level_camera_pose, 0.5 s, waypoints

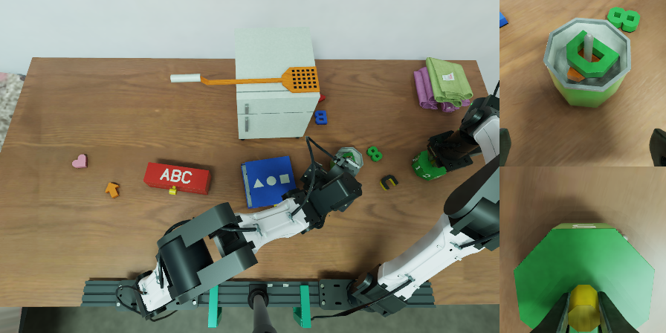R 555 743 290, 19 98 3, 28 -3 -96, 16. L 238 710 227, 49 64 60, 78 0 -63, 90. Camera 794, 1 94 34, 100 -1 0
R639686323519598503528497404016 L560677307549564560578500437090

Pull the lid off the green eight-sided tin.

R639686323518598504528498404005 L559677307548564560578500437087
